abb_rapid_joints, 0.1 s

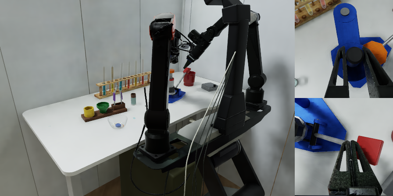R joints 16 101 -59 9 4 -8, 381 -209 163, 52 23 -82, 41 -91 0, 0. L joints -51 113 -70 -15 20 -8, 365 -29 219, 75 -43 -50, -49 -87 0, 20. Camera -496 756 501, 73 -57 -39, -61 -79 0
T_ROB_R: MoveAbsJ [15.8,101.3,-59.4,9.2,3.6,-8.3], vmax, fine, tool0;
T_ROB_R: g_MoveTo 0.0;
T_ROB_L: MoveAbsJ [-50.5,112.5,-70.0,-15.3,20.1,-7.9], vmax, fine, tool0;
T_ROB_L: g_MoveTo 19.8;

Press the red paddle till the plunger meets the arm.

T_ROB_L: MoveAbsJ [-54.3,115.6,-75.0,-11.9,26.9,-12.1], vmax, fine, tool0;
T_ROB_L: g_MoveTo 20.0;
